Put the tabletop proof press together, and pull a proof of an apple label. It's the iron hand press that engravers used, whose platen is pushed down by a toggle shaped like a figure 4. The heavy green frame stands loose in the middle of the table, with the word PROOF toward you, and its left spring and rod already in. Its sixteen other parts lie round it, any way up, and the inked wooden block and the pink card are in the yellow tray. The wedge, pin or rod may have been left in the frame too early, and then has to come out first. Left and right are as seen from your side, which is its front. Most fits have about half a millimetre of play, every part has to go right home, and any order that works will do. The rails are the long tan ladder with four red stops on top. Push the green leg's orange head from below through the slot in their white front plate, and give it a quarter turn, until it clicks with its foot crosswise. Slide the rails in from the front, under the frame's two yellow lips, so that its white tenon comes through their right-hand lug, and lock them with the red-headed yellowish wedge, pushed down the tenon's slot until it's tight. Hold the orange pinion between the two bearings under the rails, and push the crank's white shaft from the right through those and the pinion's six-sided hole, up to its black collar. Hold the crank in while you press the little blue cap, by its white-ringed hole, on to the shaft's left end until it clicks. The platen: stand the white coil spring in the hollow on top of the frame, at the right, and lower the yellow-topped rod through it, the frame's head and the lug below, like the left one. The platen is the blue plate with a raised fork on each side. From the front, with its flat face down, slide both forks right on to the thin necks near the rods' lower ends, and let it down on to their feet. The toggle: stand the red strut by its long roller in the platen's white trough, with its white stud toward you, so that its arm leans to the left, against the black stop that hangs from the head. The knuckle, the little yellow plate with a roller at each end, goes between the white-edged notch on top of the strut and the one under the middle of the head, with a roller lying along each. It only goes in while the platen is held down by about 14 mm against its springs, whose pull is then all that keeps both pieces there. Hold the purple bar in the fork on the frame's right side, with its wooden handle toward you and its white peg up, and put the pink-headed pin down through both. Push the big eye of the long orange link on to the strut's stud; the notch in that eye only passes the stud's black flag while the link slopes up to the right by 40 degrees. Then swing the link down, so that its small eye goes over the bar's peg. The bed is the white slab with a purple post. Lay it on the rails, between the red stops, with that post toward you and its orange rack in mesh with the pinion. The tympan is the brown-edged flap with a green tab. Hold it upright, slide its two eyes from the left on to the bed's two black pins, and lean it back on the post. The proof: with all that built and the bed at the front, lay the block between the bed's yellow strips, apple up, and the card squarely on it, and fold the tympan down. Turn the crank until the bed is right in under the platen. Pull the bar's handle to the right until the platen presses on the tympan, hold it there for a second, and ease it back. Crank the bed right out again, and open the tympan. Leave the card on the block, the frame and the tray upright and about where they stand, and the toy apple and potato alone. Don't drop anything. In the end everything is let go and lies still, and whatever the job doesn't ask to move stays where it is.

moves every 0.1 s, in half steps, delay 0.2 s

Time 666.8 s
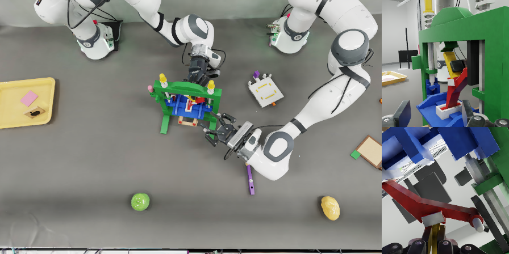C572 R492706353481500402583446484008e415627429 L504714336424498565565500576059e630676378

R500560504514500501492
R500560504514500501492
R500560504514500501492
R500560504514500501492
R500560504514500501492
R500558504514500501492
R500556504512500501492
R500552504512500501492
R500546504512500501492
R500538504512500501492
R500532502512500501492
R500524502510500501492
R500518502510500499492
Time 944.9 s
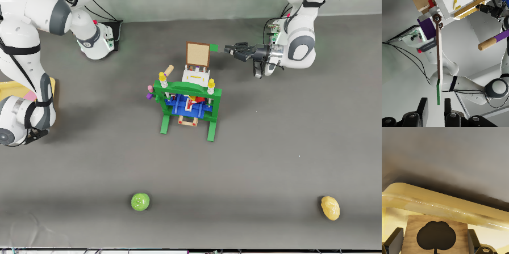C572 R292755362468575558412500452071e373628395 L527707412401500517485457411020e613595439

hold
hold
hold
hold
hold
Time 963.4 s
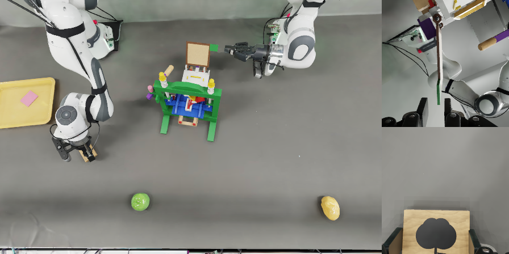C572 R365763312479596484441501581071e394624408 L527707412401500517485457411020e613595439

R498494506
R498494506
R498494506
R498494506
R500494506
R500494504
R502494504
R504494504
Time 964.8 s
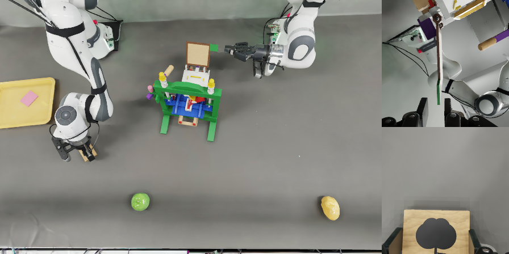C572 R365762312479597484441500581071e394624408 L527707412401500517485457411020e613595439

hold
R498500504
R498502504
R498502504
R498502504
R498502504
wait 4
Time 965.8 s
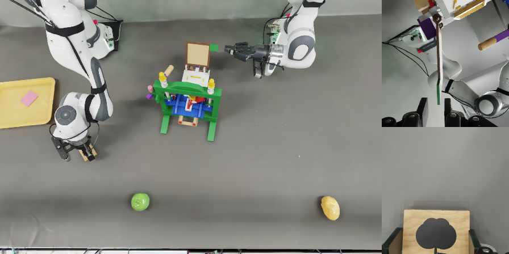C572 R365762312479597485441500581071e394624409 L527707412401500517485457411020e613595439

hold
R500490498
R500482498
R502460500
R504442502
R512414507
R521392509502500498490
R537372512504498496490
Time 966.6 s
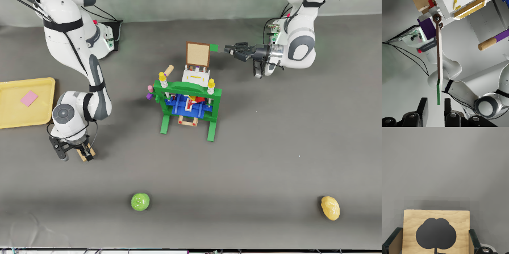C572 R365757312479596484440500580071e394621411 L527707412401500517485457411020e613595439

R549362515504498494490
R557354518504498494490
R559352516502498494490
R561350514502496494490
R562348508502496496490
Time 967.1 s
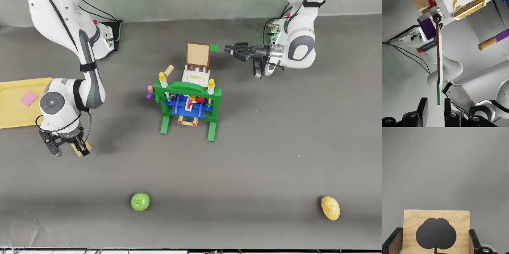C572 R371734313480597486438499578071e389610423 L527707412401500517485457411020e613595439

R568346504502496496490
R572344501500496496490e425462543
R586350503500494496490e432470534
R594354506500492496490
R606360511500490496490
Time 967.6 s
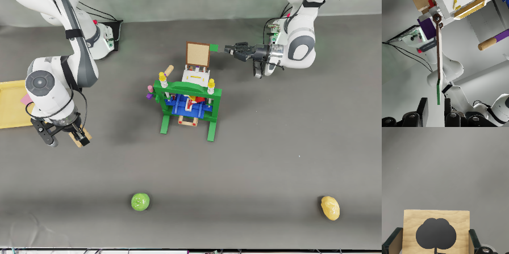C572 R383709318484598489434498575071e378601435 L527707412401500517485457411020e613595439

R613366515500490498490
R621372520500490498490
R623376522500490500490
R625380526500488502490
R626384530500488502490
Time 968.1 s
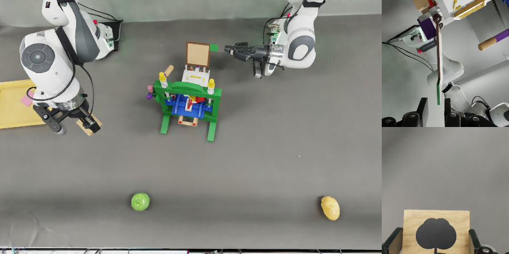C572 R402688323489599492427498568071e370598439 L527707412401500517485457411020e613595439

R618398530498488500490
R608414529498490500490
R600426528498492498490
R577444519
R579448521498496498490
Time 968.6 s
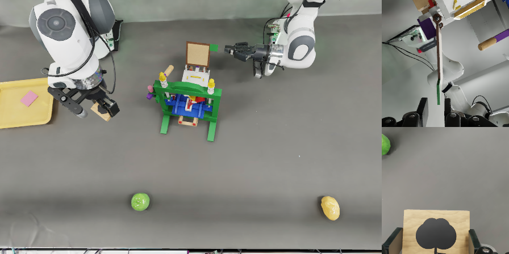C572 R421672330489599492420496560071e372598441 L527707412401500517485457411020e613595439

R587448526500496498490
R598446534500494498490
R587452526
R590456528498496500490
R592460530498494500490
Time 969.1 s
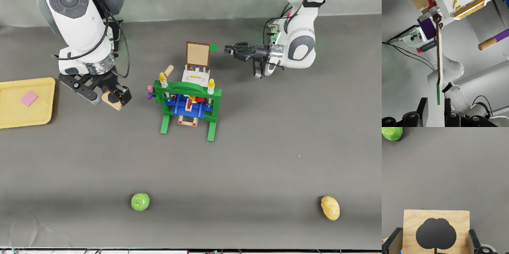C572 R432664337491599492416496555071e374598442 L527707412401500517485457411020e613595439

R602460536498494502490
R588466530
R592468534498494502490e546514499
R594470538496494502490e546514499
R599470544496492500490
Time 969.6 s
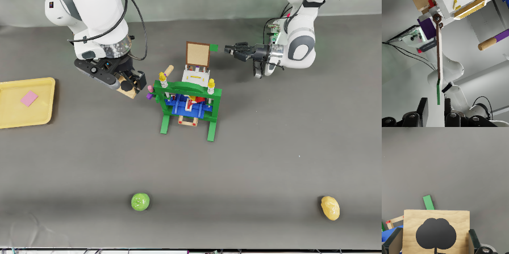C572 R443659344491599492413496549071e377598443 L527707412401500517485457411020e613595439

R578474529
R576480531496496502490
R582484537496494504490
R593486550496492504490
R584488541496494504490
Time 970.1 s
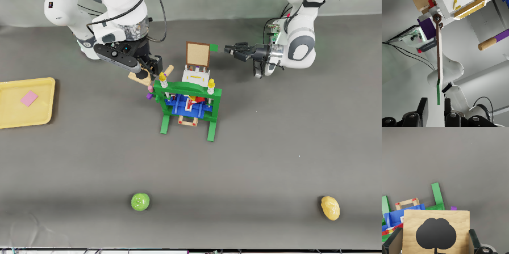C572 R455655352492599491410497543071e379599445 L527707412401500517485457411020e613595439

R585494545494494502490
R585500549494494502490
R589504556492492501490
R575504543492494501490
R575512543490494501490
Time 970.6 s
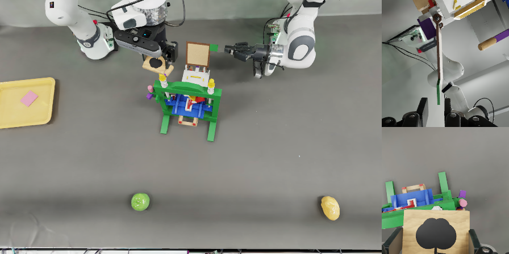C572 R466655362492599489407497536071e382599446 L527707412401500517485457411020e613595439

R575522543488492501490
R579530549488492501490
R566528540488494501490
R562540540488494501490
R560550540488494501490
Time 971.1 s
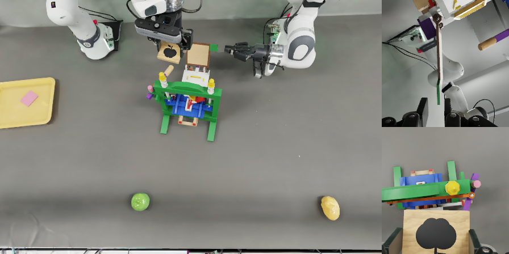C572 R477658373493599487404497529071e384599449 L527707412401500517485457411020e613595439

R561560544488494499490
R548548533490496499490
R544556531490496499490
R540564527490496499490
R540578529490496499490
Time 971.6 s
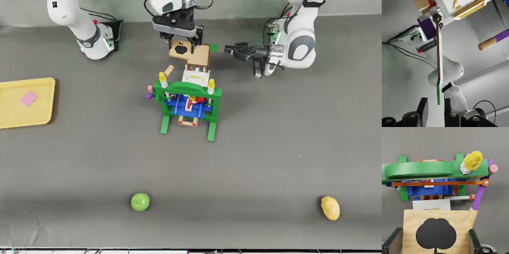C572 R484666381493598483403497524071e385599451 L527707412401500517485457411020e613595439

R535562522490498499490
R533568520490500499490
R533572518490500497490
R533584518490500497490
R529572514492500497490
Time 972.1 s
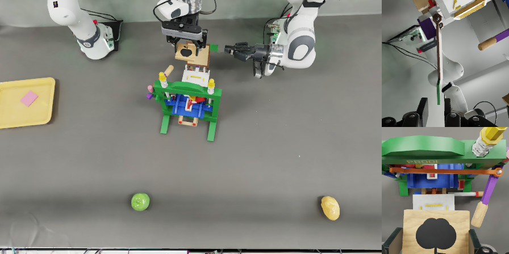C572 R488678386494598481402498521071e386600453 L527707412401500517485457411020e613595439

R529576514492500499490
R531578512490500499490
R535588514490500497490e536516500
R533572510490500497490e534514500
R530578504492500499490
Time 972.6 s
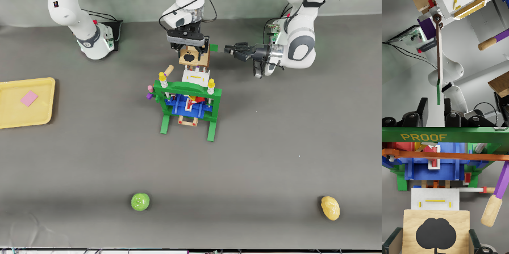C572 R490692390495598479402499518071e387600454 L527707412401500517485457411020e613595439

R524582494494502498490
R525592486494502498490
R523576485494504498490
R521580481494504500490
R521582479496504498490
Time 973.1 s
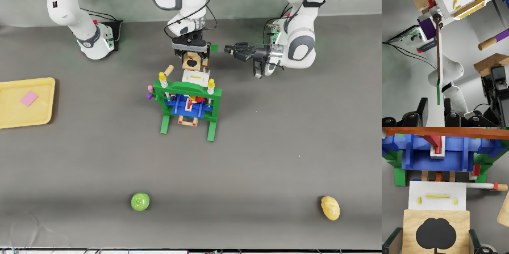C572 R492706393496597476401499516071e391602454 L527707412401500517485457411020e613595439

R521584477
R519570479
R519564481
R521556485500506496490
R521550489500506496490
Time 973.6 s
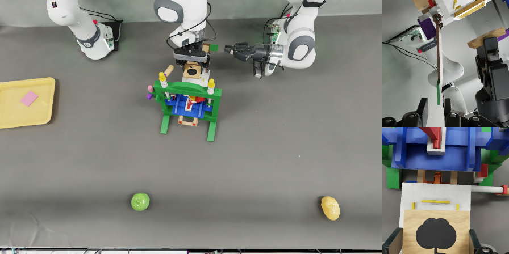C572 R491719390495596474401499515071e397605454 L527707412401500517485457411020e613595439

R521548491502506496490
R520542493502506496490
R520538493502506496490
R522536495502506496490
R522538497504506494490
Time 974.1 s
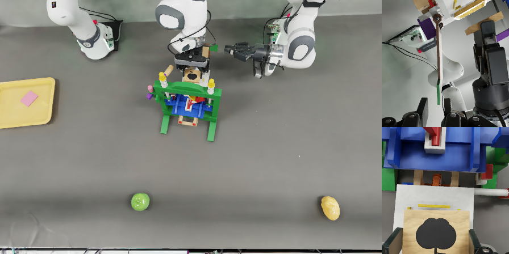C572 R491725389495596473401499515071e400607454 L527707412401500517485457411020e613595439

R522536497504506494490
R520534497504506494490
R520532495504506496490
R520528497502506496490
R520524497502506496490
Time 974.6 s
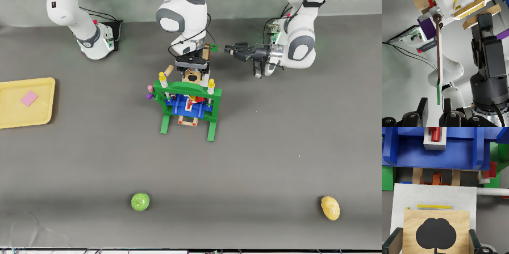C572 R491728389495596473401499515071e402608454 L527707412401500517485457411020e613595439

R520522497502506496490e517514487
R520520497502506496490e517512485
R520518495502506496490
R521514491502506496490
R519510489
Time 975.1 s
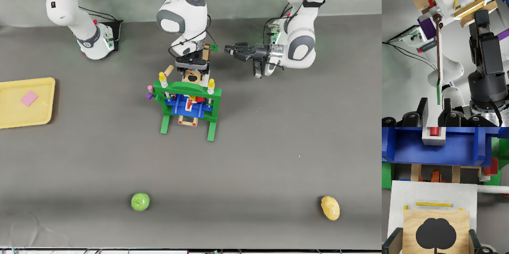C572 R492730390495596474401499515071e403608454 L527707412401500517485457411020e613595439

R517508491
R514506495
R510504499
R506502502
hold
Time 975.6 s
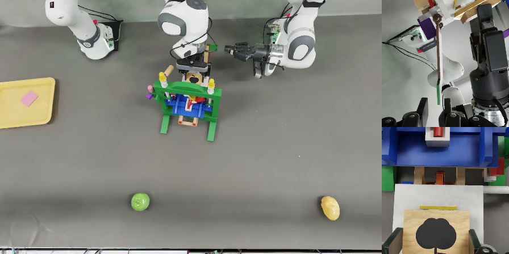C572 R493731388495596474402500517071e404609452 L527707412401500517485457411020e613595439

R498498504
R496496502
R496496502
R496496502
R494496502
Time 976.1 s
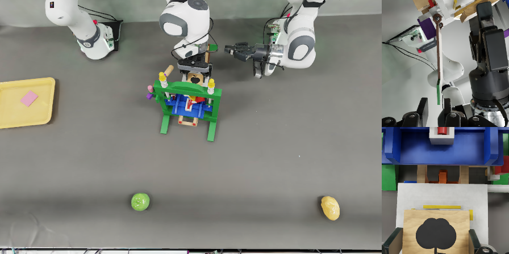C572 R494732388496597474402500518071e405610452 L527707412401500517485457411020e613595439

R494496502
R494496502
R494496502
R494496502
R496496502
R496496502
R496498500
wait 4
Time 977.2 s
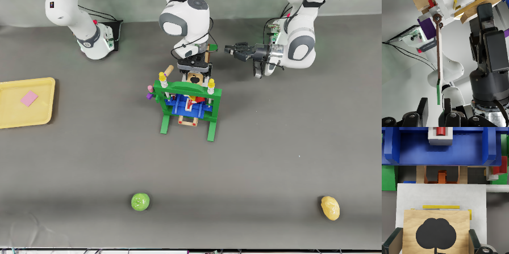C572 R494731388495597475402500518071e405610452 L527707412401500517485457411020e613595439

hold
R498504502
R498504504
R498508504
R498512504
R500514504
R502518504
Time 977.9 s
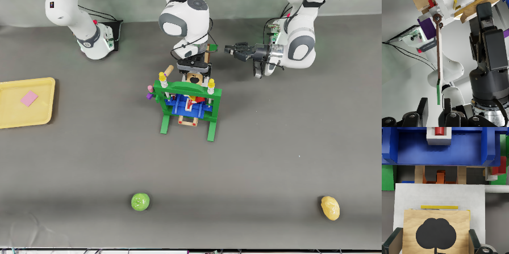C572 R493732388495597475402499518071e405610452 L527707412401500517485457411020e613595439

R506518502
R508518503
R510516501
R512514501
R514512501
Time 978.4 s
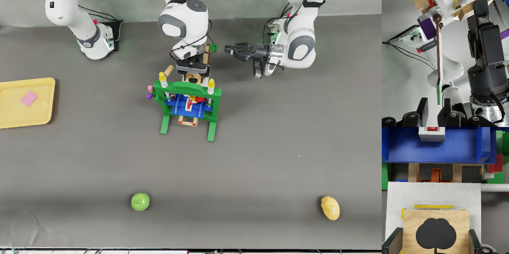C572 R492733389494597475402499518071e405610452 L527707412401500517485457411020e613595439

R514512501
R512512499
R508510499
R506508498
R504502498
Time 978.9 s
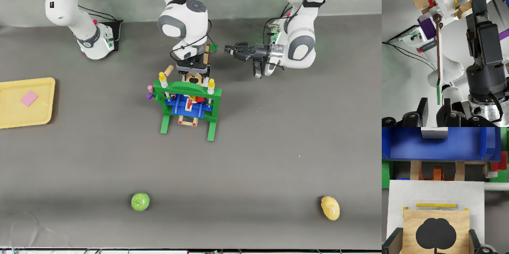C572 R493734389495597475402500517071e405610452 L527707412401500517485457411020e613595439

R504498498
R504496498
R504494498
R504494498
R504496498
hold
